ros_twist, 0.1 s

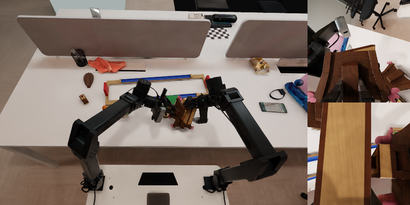R 333 -142 224, 32 53 -79, -30 84 44, 31. L 297 -69 234, -17 -95 -27, -43 32 -84, 22. Camera -93 41 915, 53 -2 -85, 0 -100 2

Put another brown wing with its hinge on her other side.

right_twist: {linear: {x: -0.018, y: 0.035, z: 0.028}, angular: {x: 0.14, y: 0.01, z: 0.12}}
right_gripper: {position: 0.000}
left_twist: {linear: {x: 0.002, y: -0.002, z: -0.021}, angular: {x: 0.06, y: 0.00, z: 0.01}}
left_gripper: {position: 0.000}
